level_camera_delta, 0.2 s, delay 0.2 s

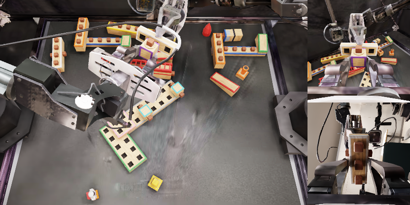R 9 444 357, -44 -23 -87, -18 97 -16, 31. L -13 437 315, 40 43 81, 88 7 -47, 31. Camera 729, 0 91 41, 100 0 0

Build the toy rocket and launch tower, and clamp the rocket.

R500500500500500500469 L502502503500500500469
